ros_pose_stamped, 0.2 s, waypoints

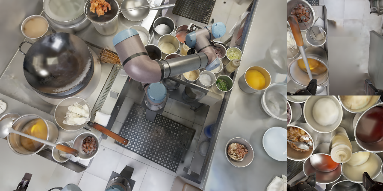R -79 -740 219, 33 -27 -91, 64 77 0, 88. L 381 365 443, 47 -1 -88, 1 100 -1, 88. Camera -41 1 1338, 9 -23 -97, -93 -38 0
right_pose: {position: {x: -0.0794, y: -0.7400, z: 0.2190}, orientation: {x: 0.332, y: 0.918, z: -0.075, w: 0.204}}
right_gripper: {position: 0.0876}
left_pose: {position: {x: 0.3812, y: 0.3653, z: 0.4433}, orientation: {x: 0.003, y: 0.970, z: -0.003, w: 0.244}}
left_gripper: {position: 0.0876}

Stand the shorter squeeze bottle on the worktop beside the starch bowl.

right_pose: {position: {x: -0.0702, y: -0.7362, z: 0.1390}, orientation: {x: 0.334, y: 0.917, z: -0.074, w: 0.203}}
